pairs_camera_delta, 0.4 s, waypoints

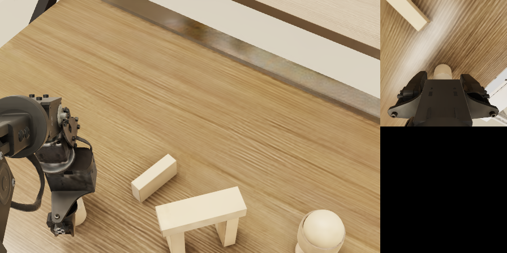R -138 91 629, -1 62 79, 1 79 -62, 50. Camera 576, 0 -62 -79

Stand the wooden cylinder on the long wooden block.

position x=+0 y=+2 z=+1 rotation rx=-0.2 ry=-0.1 rz=+0.0 grip=-3
